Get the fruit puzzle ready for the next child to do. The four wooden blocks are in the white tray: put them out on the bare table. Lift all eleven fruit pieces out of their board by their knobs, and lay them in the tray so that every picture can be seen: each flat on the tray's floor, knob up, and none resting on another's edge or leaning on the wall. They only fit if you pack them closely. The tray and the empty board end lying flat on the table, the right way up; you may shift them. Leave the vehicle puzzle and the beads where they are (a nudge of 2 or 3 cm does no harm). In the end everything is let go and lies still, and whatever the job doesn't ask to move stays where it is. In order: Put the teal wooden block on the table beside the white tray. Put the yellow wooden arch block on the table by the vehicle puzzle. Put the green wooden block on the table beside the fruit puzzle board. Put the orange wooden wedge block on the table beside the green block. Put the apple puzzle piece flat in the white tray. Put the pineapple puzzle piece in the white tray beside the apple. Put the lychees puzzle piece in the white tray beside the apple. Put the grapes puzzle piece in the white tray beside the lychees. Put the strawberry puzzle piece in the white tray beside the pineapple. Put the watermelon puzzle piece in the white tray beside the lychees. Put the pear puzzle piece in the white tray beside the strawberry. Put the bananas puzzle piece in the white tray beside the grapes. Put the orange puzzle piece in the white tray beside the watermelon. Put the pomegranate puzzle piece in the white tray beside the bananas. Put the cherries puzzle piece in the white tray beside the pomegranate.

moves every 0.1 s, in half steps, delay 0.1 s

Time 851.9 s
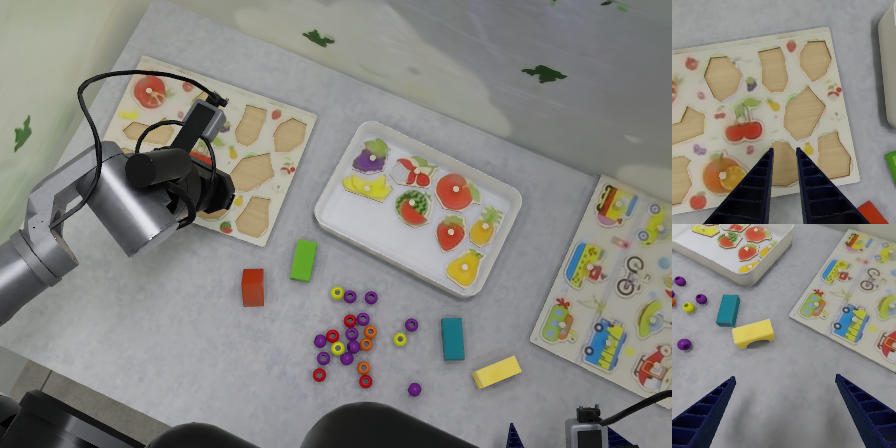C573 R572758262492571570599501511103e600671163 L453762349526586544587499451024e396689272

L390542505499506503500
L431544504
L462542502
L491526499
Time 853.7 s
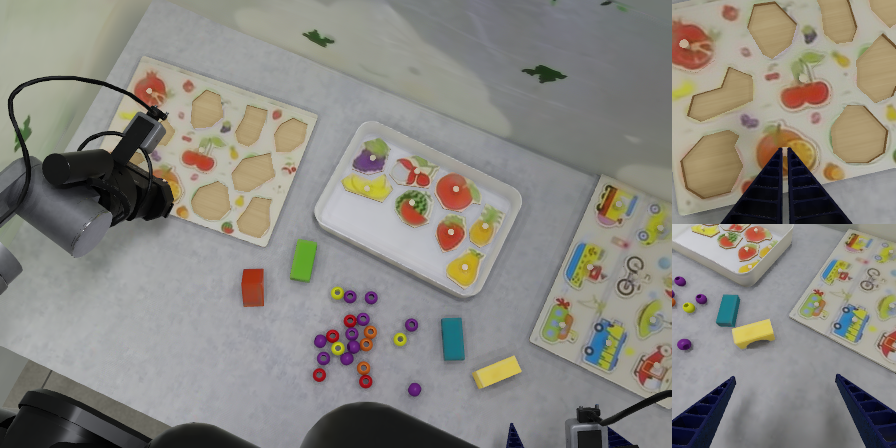C573 R572758262492571570599501511103e600671163 L438774349526587542586499448007e391686268

L498500501501500502494
L496502501501500502494
hold
hold
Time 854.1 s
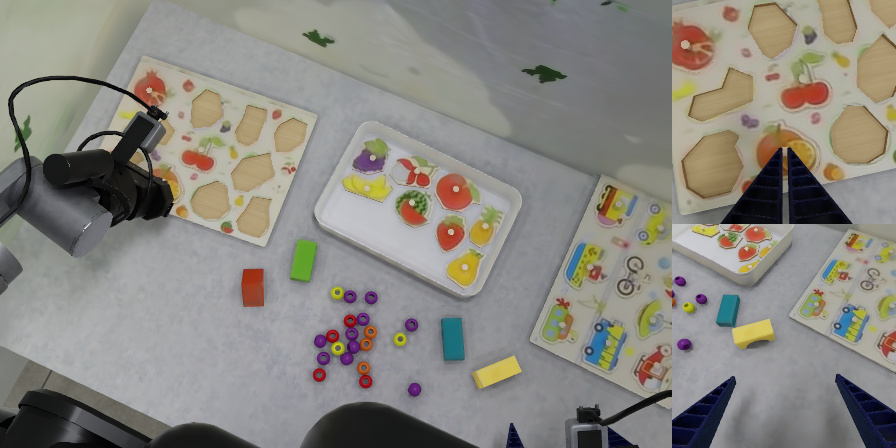C573 R572758262492571570599501511103e600671163 L438774349526587543585500448007e391686268

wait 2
L500492500
L500484500
L506460500
L512444497
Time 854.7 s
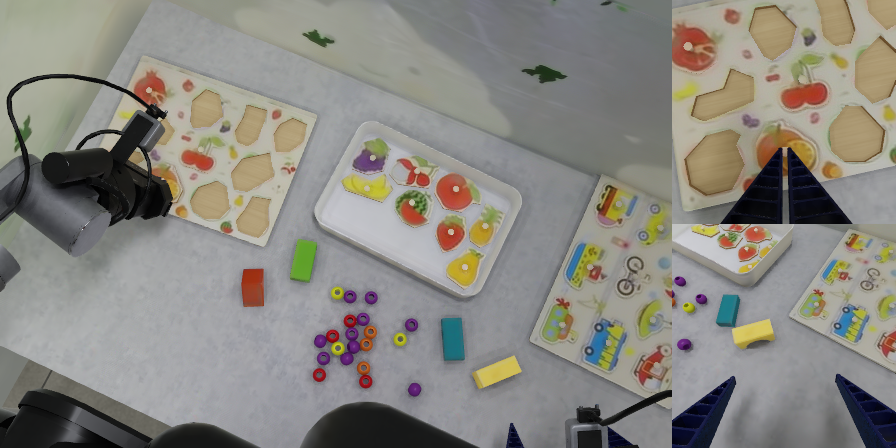C573 R572758262492571570599501511103e600671163 L438771349525587542586500448007e391685268

L547432488
L579432477
L613452471
L629474468
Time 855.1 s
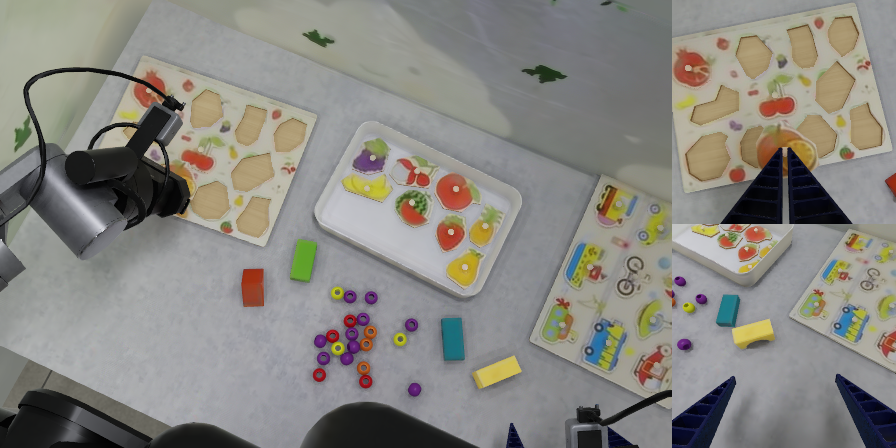C573 R572758262492571570599501511103e600671163 L451759345524587543586501449007e393685271

L637490461499506498494
L636492464
L634496463
L634496463
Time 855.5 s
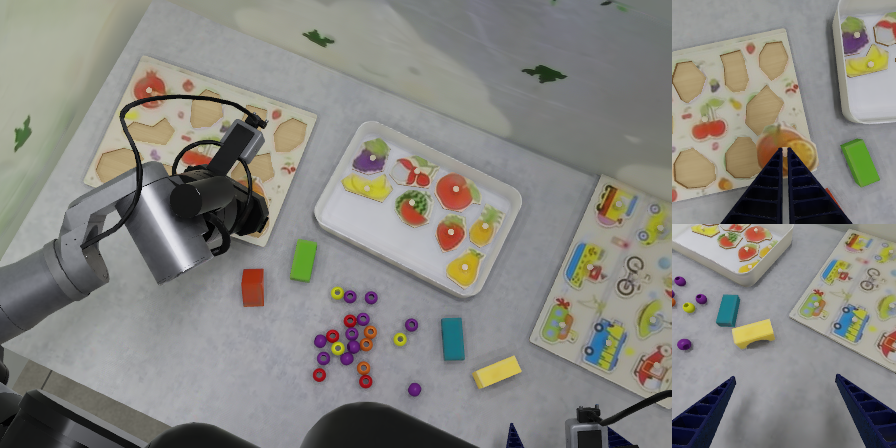C573 R572758262492571570599501511103e600671163 L479758337525587542585500448007e407697277

L634496463
L632496463
L630498464500504500494e617540512
L630498464e618530505
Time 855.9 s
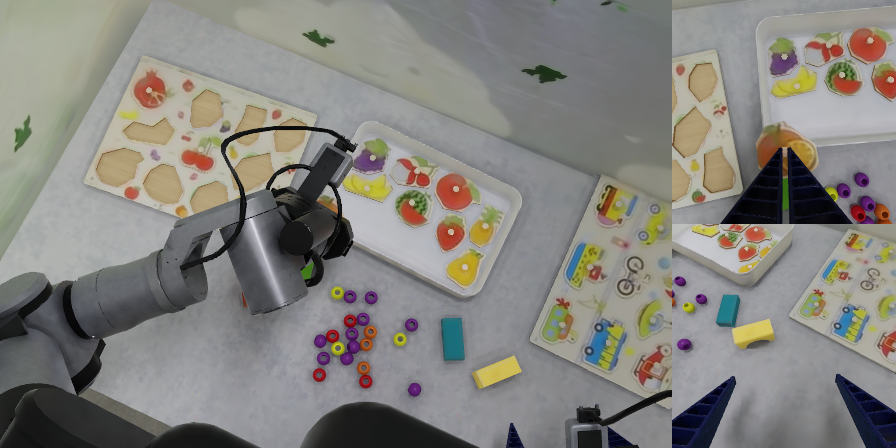C573 R572758262492571570599501511103e600671163 L506757330526587542585500447007e429706282

L627504463
L624510464
L592538472
L564562481
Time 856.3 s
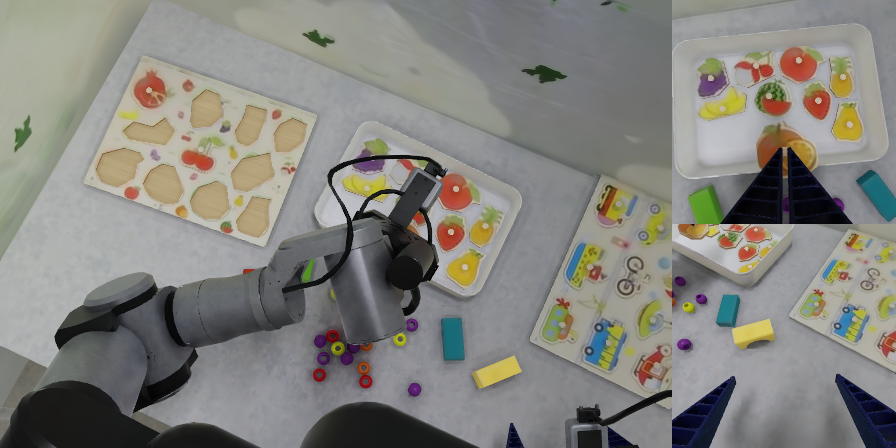C573 R572758262492571570599501511103e600671163 L532760322528587542584499446007e449710282

L526558494
L506542498e499496509
L497522503e490494513
L497506503
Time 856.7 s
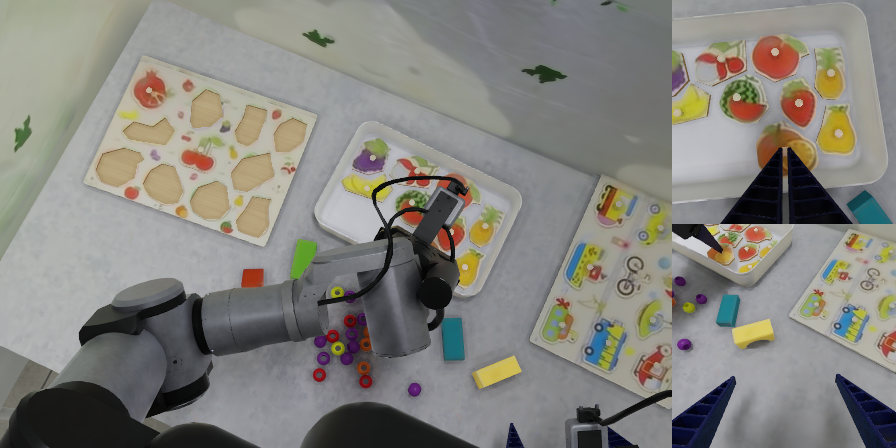C573 R572758262492571570599501511103e600671163 L535770321526587542584500446007e454710281

hold
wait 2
L498514501502502499494
L498526501
L493526498
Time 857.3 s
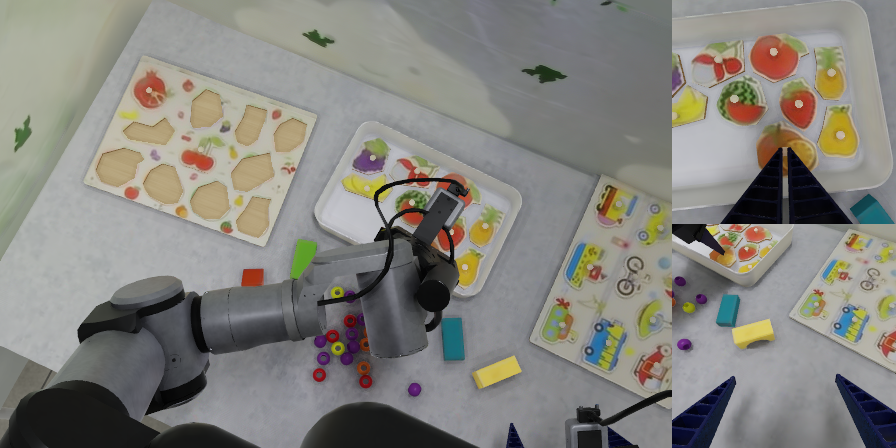C573 R572758262492571570599501511103e600671163 L535772321528586542584500445007e454710282

L496516501
L500508500e496492512
Le497492514
L497500499498502501514
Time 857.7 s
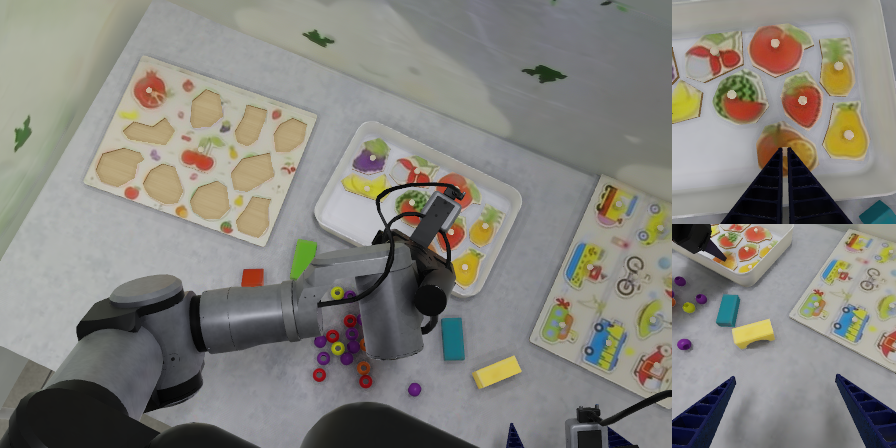C573 R572758262492571570599501511103e600671163 L535774322527586542584500445007e453709282

L497500499498502501513
L498500501500500500509
hold
hold
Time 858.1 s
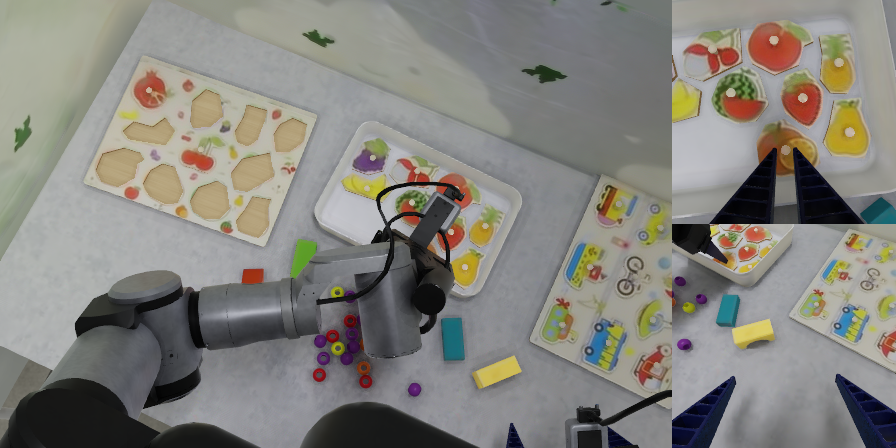C573 R572758262492571570599501511103e600671163 L534774321527587541583500445018e452709283

hold
L497480503
L492462507
L462450528500496500506
L433448543500494500506
L406466561502490499500
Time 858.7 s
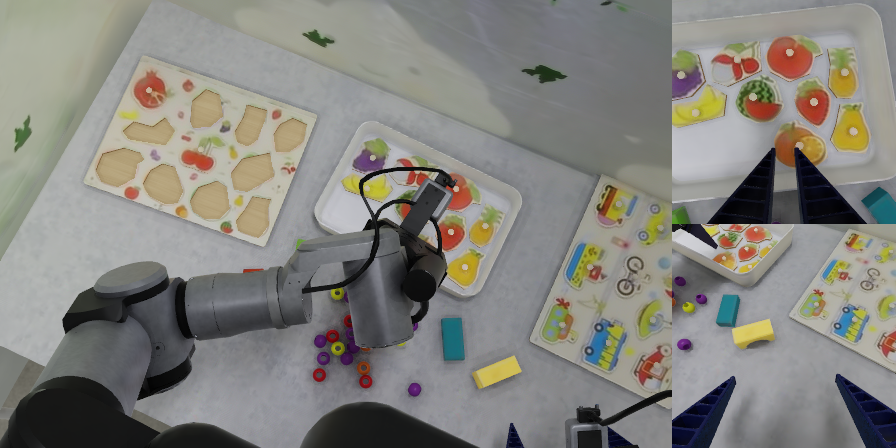C573 R572758262492571570599501511103e600671163 L526765327526587542585500447023e445707286

L393482568502490499500
L384494571500490500500
L385496573500490500500
L382500572500488500500
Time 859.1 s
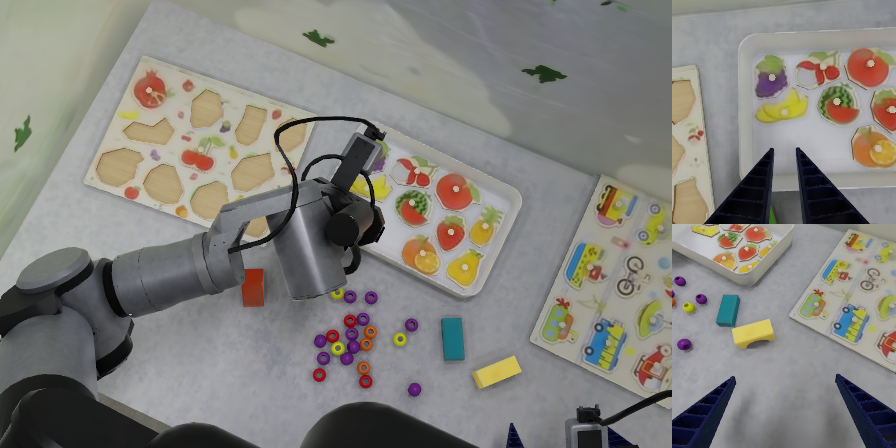C573 R572758262492571570599501511103e600671163 L503763341523587544588500453024e428702288

L384500571500488500500e434478490
L382502572500488500500e442478489
L380502573500488500500
L379502574499488503500
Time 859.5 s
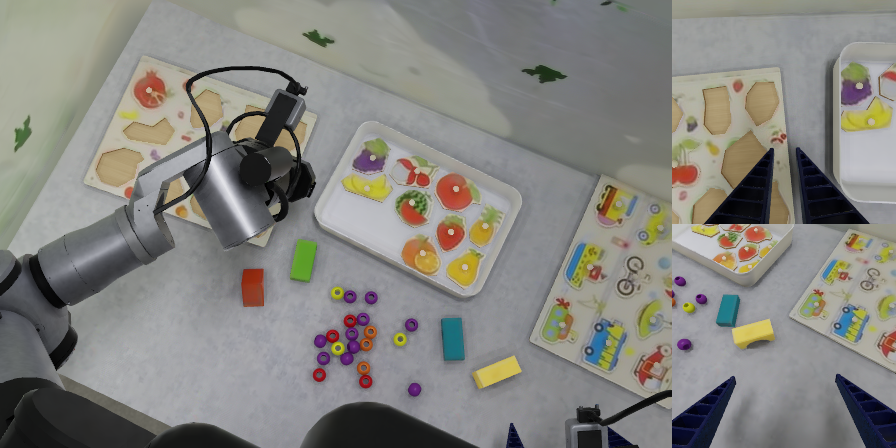C573 R572758262492571570599501511103e600671163 L479763356521586546591499460024e415697287

L379500574498486501500
L379500575500486500500
L377502574501488502500
L379504574501488502500
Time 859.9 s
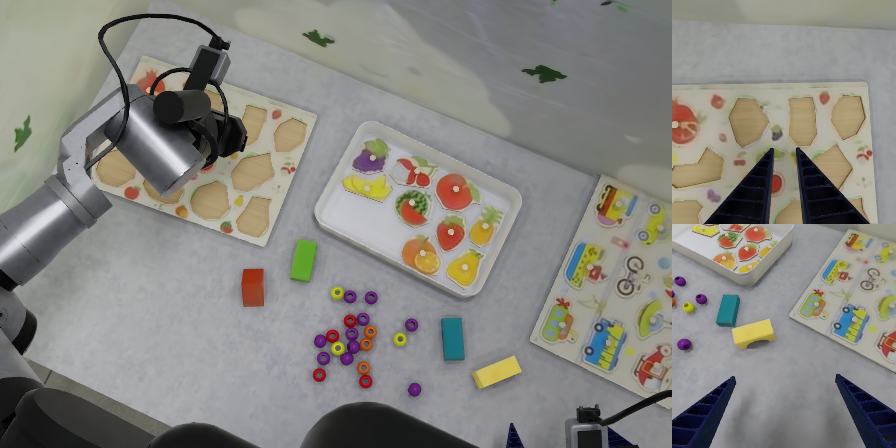C573 R572758262492571570599501511103e600671163 L455763371517587547594500467024e408690288

L379504574500486500500
L395516565500488500500
L407528558500488500500
L444538533499492498500
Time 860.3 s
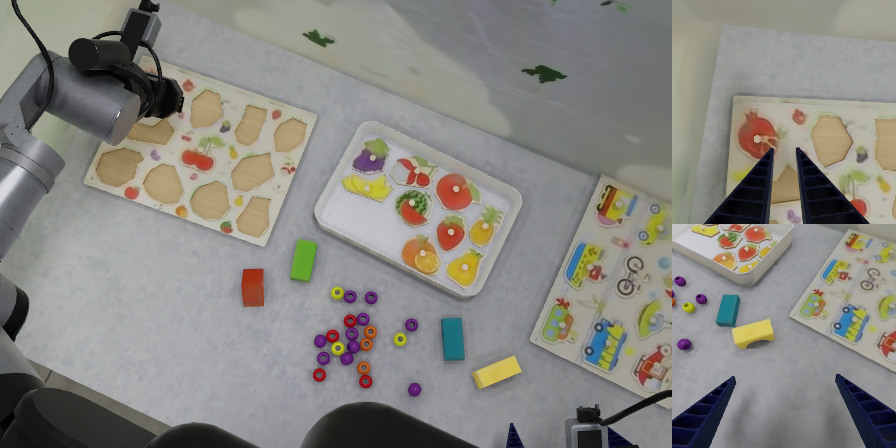C573 R572758262492571570599501511103e600671163 L436766384514587548596500472024e408686291

L472538515
L493524503
L498506501
hold
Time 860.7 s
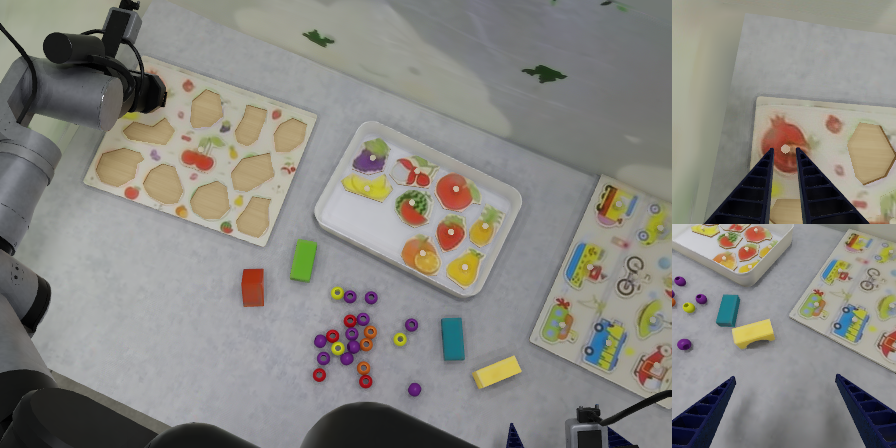C573 R572758262492571570599501511103e600671163 L430771387513586549597500475024e412688294

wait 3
L499510498
L499518498
L501518497
L502510499
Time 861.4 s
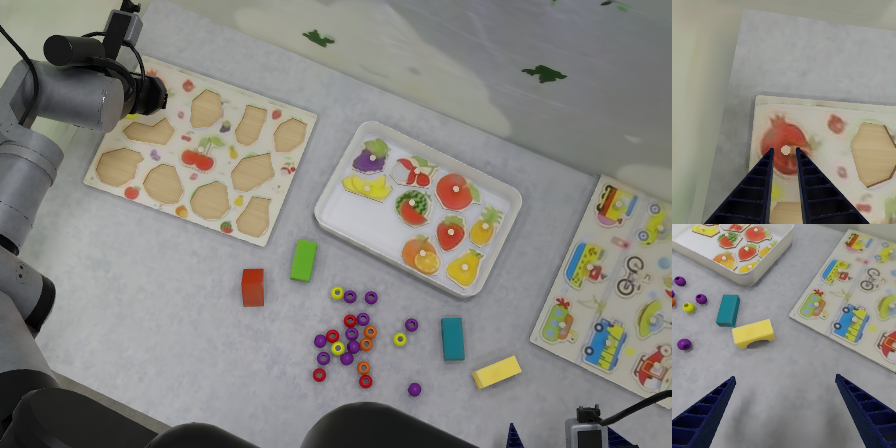C573 R572758262492571570599501511103e600671163 L430774387513587548597500475024e413688294

L503504501
hold
L500500500500500500476
L500500500500500500476
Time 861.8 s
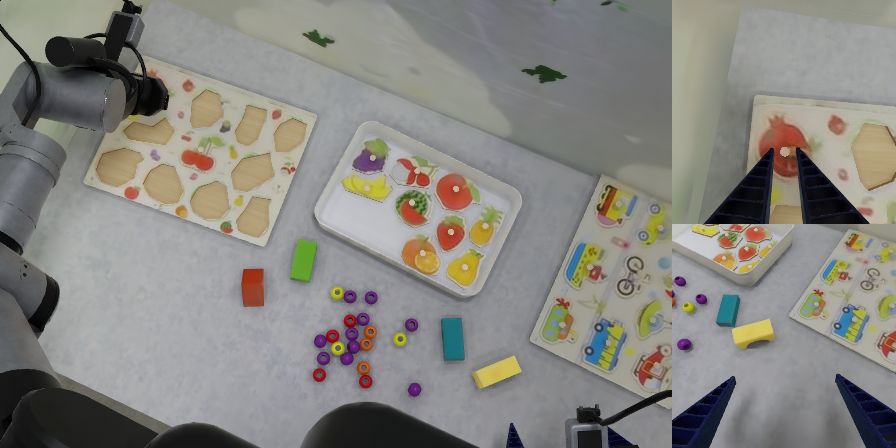C573 R572758262492571570599501511103e600671163 L430774387513587548597499475011e414689294

L500500500500500500489
L500500500500500500494
L500500500500500500494
L500500500500500500494
L500492500
L500484500
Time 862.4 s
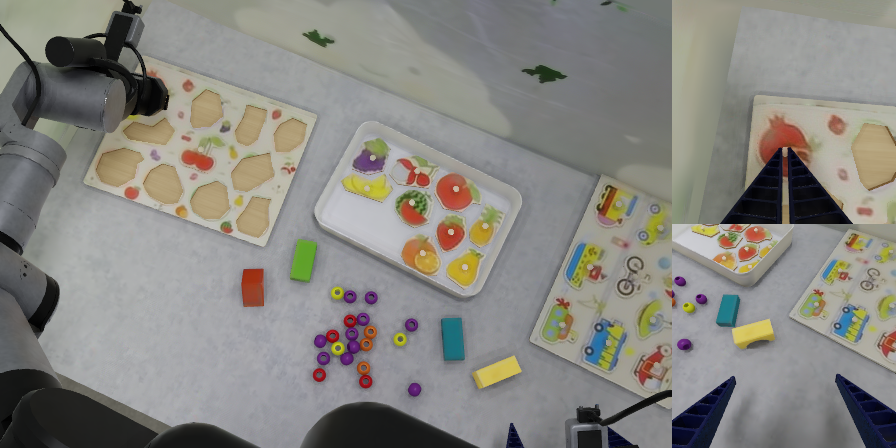C573 R572758262492571570599501511103e600671163 L430774387513587548597499475007e413688294

L507464495
L513446490
L548442470
L581448449
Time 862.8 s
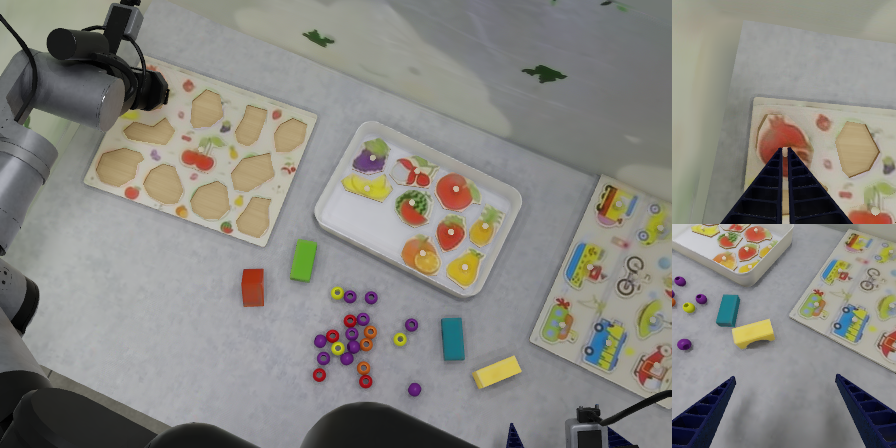C573 R572758262492571570599501511103e600671163 L434764384512587549597499477007e409687292

L609470433
L614486429
L622498422
L618498423
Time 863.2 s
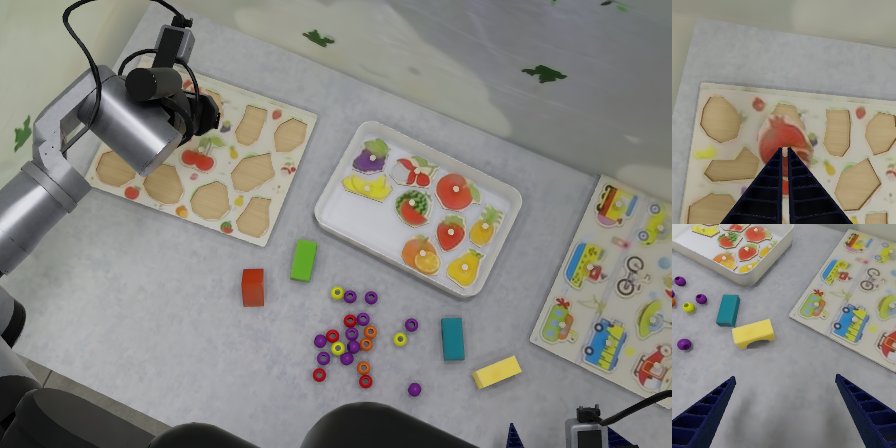C573 R572758262492571570599501511103e600671163 L456760370512587549597500477007e409690288

L621498425
L621496426500502500493e561550496
L621498425e571550496
L619498425
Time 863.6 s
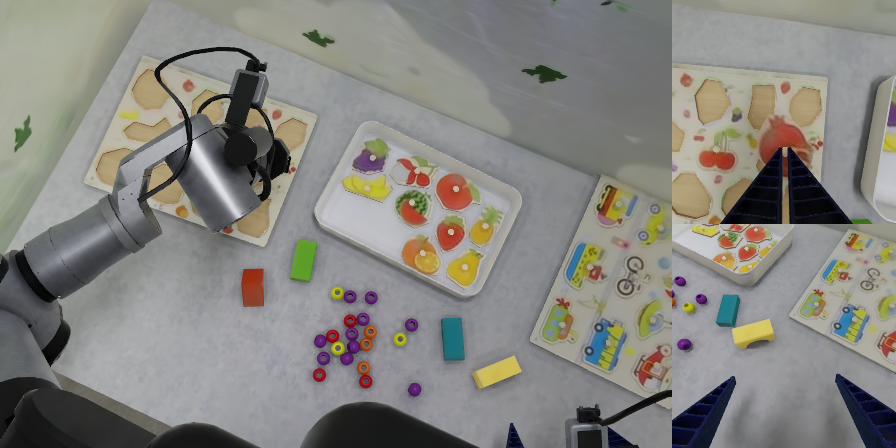C573 R572758262492571570599501511103e600671163 L481761354512587548597500476007e420699287

L618496428
L618496428
L617498426
L615502427
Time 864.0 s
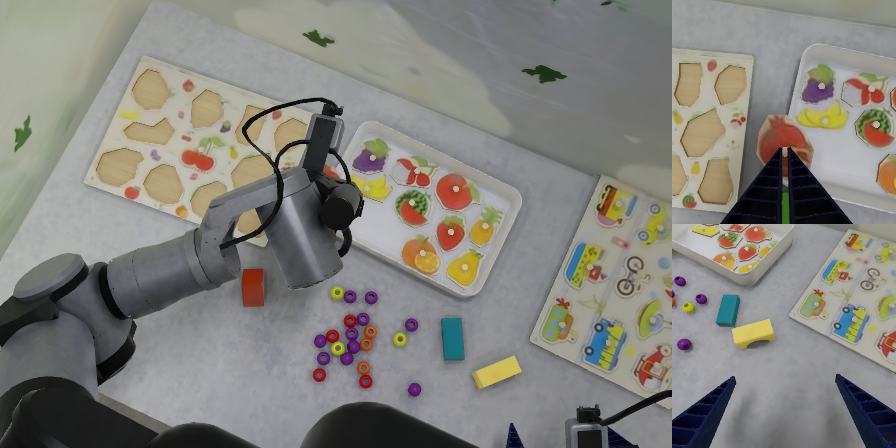C573 R572758262492571570599501511103e600671163 L505760339512587548597500476007e436706286

L594524439
L570544455
L534548476
L510542492
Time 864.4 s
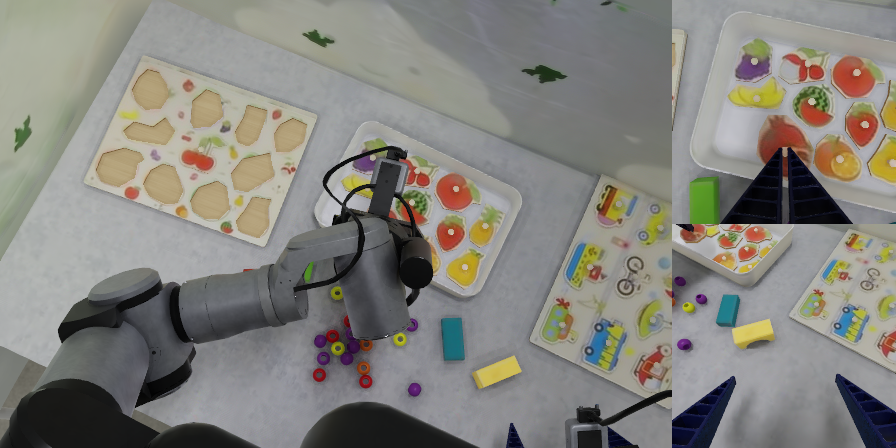C573 R572758262492571570599501511103e600671163 L521767329513587548597499475007e449709283

L496524501
L497508499
hold
hold
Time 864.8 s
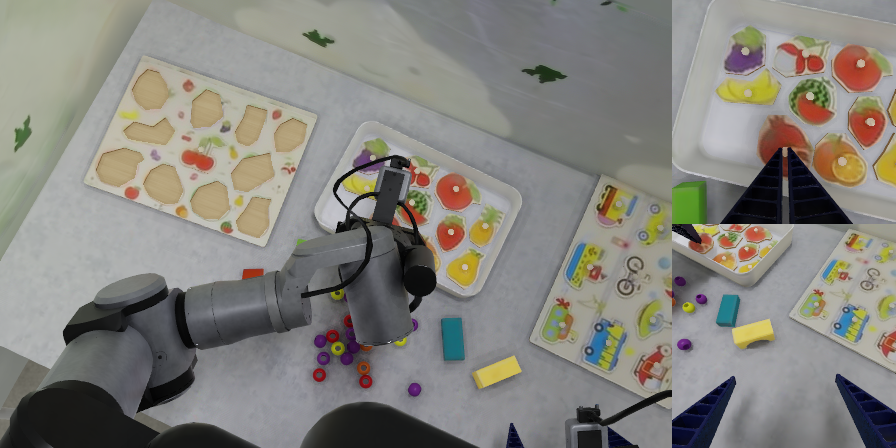C573 R572758262492571570599501511103e600671163 L520770329512587548597500475007e450710282

L498514501
L498526501
L497526499
L499516498
L500508500
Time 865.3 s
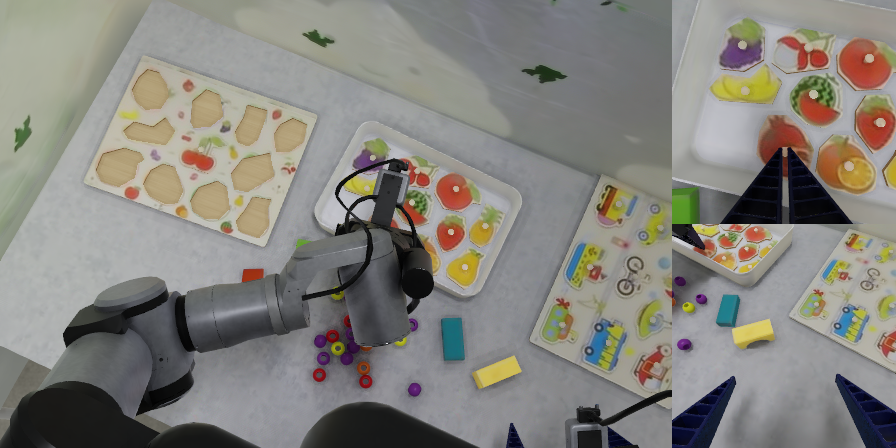C573 R572758262492571570599501511103e600671163 L520774329513587548597500475007e450710282

Le501496508
L499502498500498500514e500494511
L499502496498498501512
L497502499498500501509
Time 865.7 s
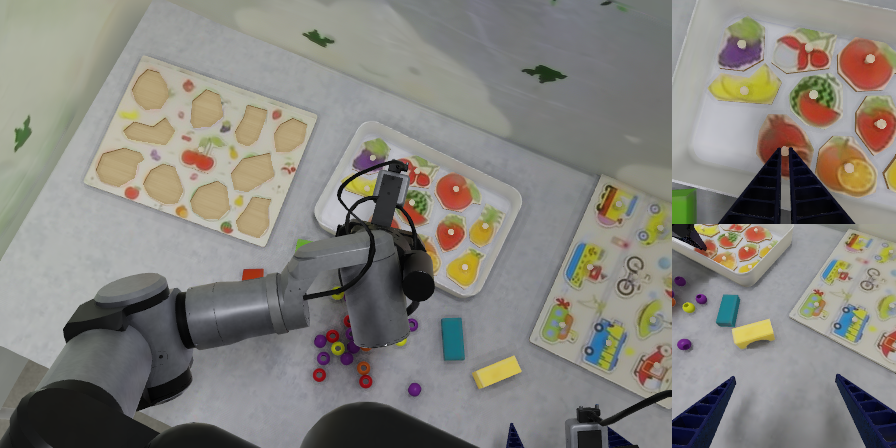C573 R572758262492571570599501511103e600671163 L521775329512587548597499476017e450710282

hold
hold
hold
hold
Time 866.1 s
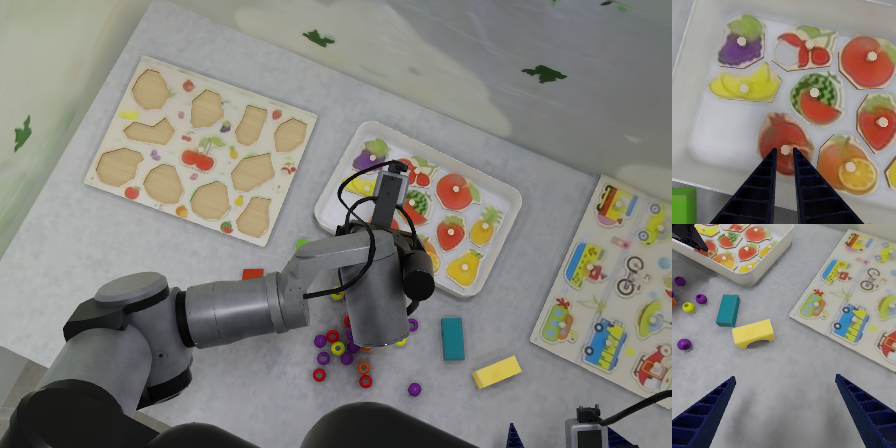C573 R572758262492571570599501511103e600671163 L520775329512587548597500476018e449709283

L494482502
L491464504
L465450520502500499507
L438446533502500499506
L404464546
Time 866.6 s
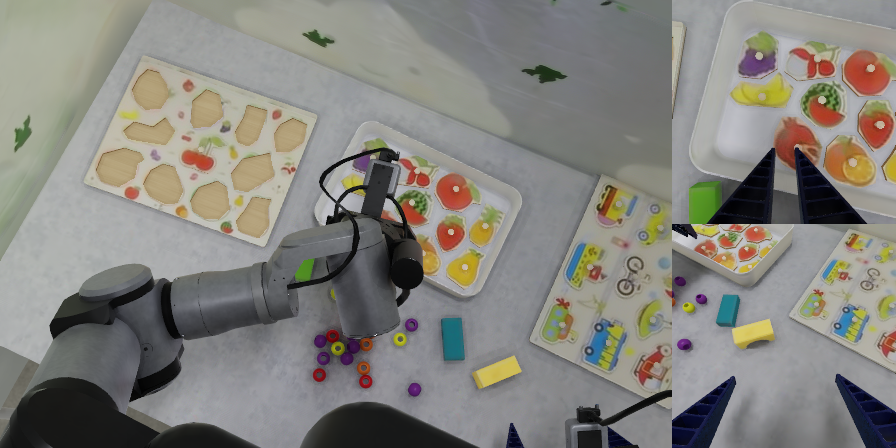C573 R572758262492571570599501511103e600671163 L512766333512587548597500476024e441707285

L391480551
L380492556
L382496555
L378500556
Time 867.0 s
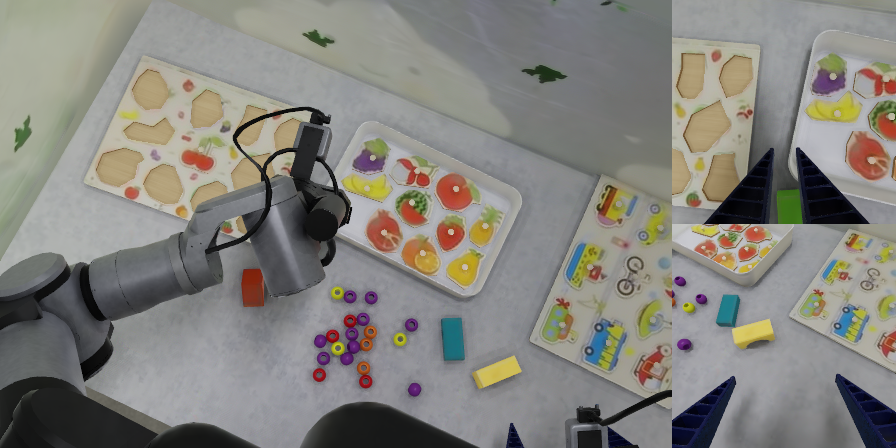C573 R572758262492571570599501511103e600671163 L489763344512587548597500476024e422701286

L381500558
L378504556e432468480
L376506557e442470478
L391520550
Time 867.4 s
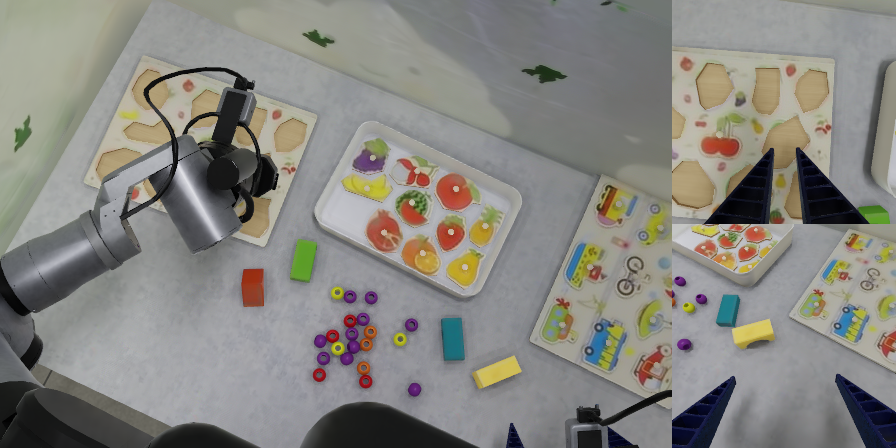C573 R572758262492571570599501511103e600671163 L468763355513587548597499475024e409695284

L405530544501498502500
L442540523
L468538511
L491524499
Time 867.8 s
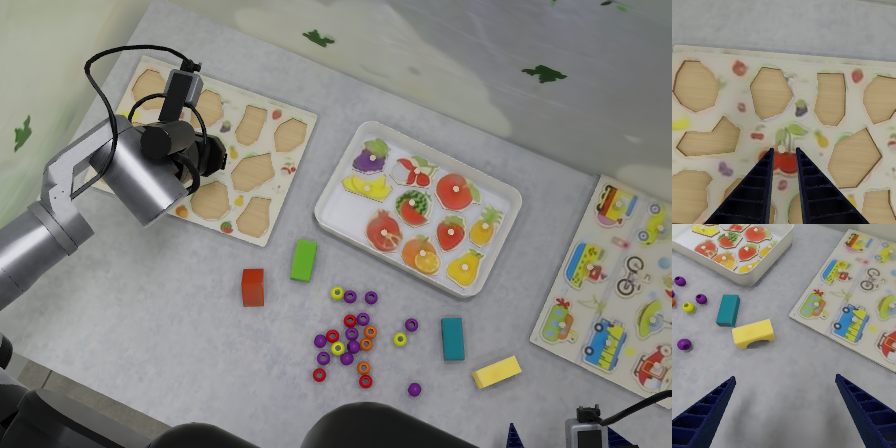C573 R572758262492571570599501511103e600671163 L452770363513586549597500476024e403691282

L497510497
hold
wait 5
L500510500
L500518500
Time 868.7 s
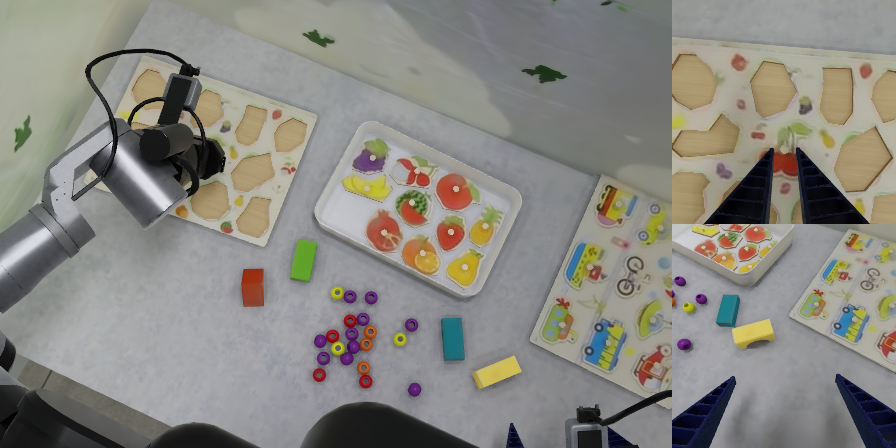C573 R572758262492571570599501511103e600671163 L451772362512586549597500476024e404692281

L500516500
L500508500
hold
hold
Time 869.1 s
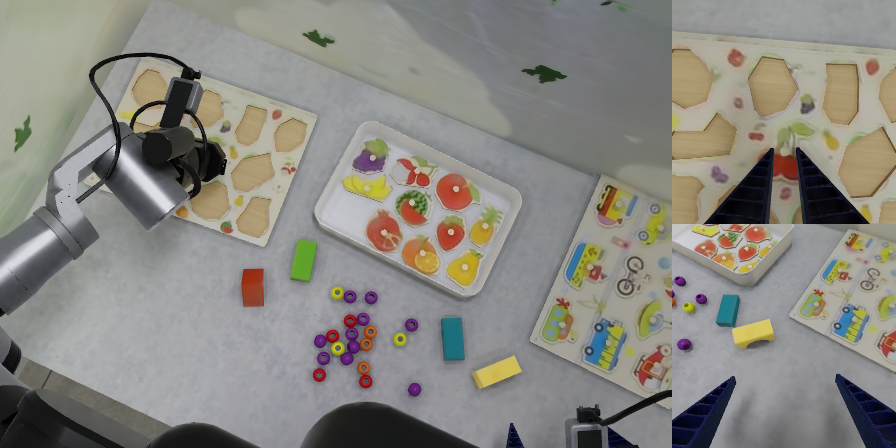C573 R572758262492571570599501511103e600671163 L451774362512587549597500476024e405693281

L500500500500500500476
L500500500500500500476
L500500500500500500489
L500500500500500500493
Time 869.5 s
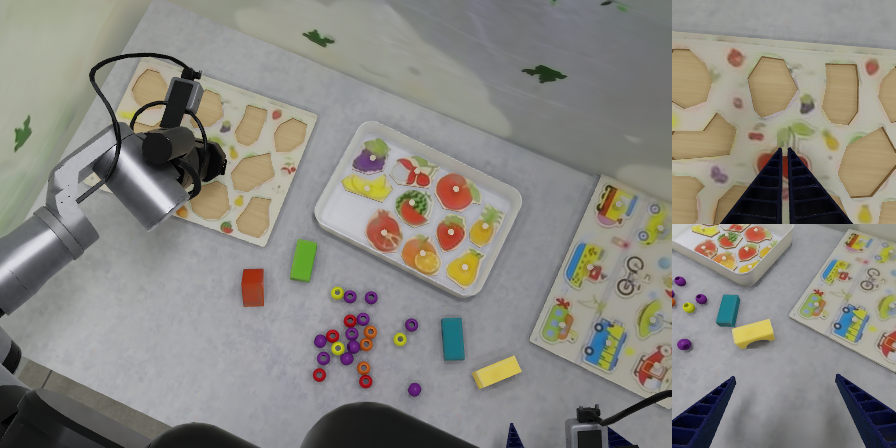C573 R572758262492571570599501511103e600671163 L451774362512587549597500476007e405693281

L500500500500500500493
L500500500500500500493
L500492500
L500484500
L504460499
L509442496
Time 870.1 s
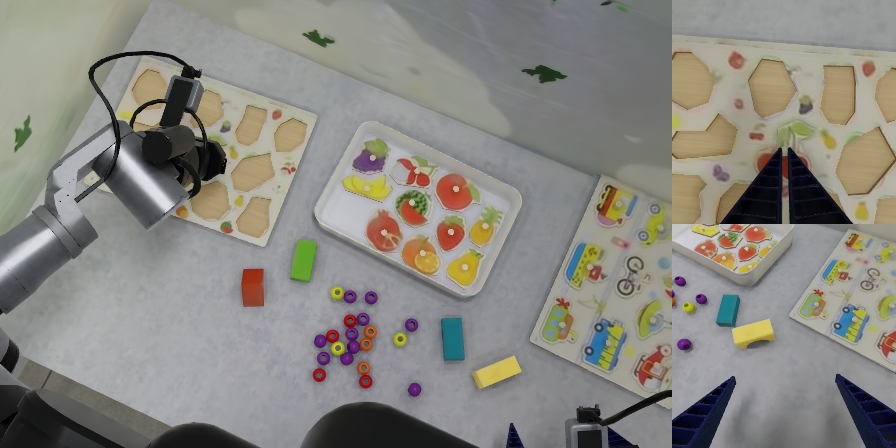C573 R572758262492571570599501511103e600671163 L452771362512587548597500476007e404692282

L547432482500504500493
L579430467500506500493
L609452455501510497493
L623478447501510497493
